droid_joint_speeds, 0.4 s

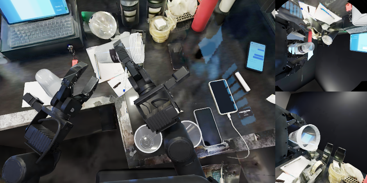R joints 1 -1 27 -126 -71 10 -25, 498 62 254, 87 49 5, 21 -28 -94, 77. L joints 26 24 8 -136 127 18 14, 432 158 230, 87 -49 7, 0 13 99, 91. Camera 154 10 747, 37 0 -93, 1 -100 0

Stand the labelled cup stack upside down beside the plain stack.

[-0.09, -0.12, 0.14, 0.03, -0.07, -0.23, -0.05, 0.42, -0.08, -0.12, -0.14, 0.08, 0.03, -0.03, -0.09, 0.15]
